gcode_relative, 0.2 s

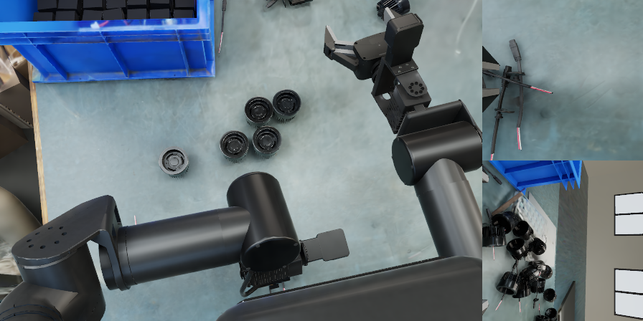R 573 -241 206, 96 12 -24, 13 -99 0, 107. L 179 -4 53, 2 -1 -100, -100 -4 -2, 19. Camera 164 47 955, 24 -5 -97, -19 -98 0

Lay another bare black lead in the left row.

T2 G91 G1 X-11.6 Y-29.0 Z-0.8 A0.3 B1.7 C-10.3 S20.0
